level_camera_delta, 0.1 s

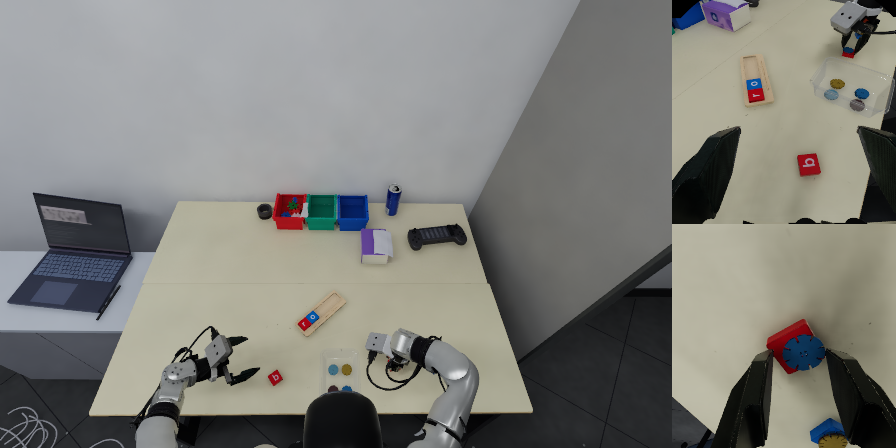R 170 1007 339, 0 100 3, 37 -2 93, 36. L -219 865 312, 79 42 45, 51 -2 -86, 83. Camera 1029, 0 76 65, 100 0 0

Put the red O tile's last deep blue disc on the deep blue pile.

R501500501501500499498 L500500500500500500501
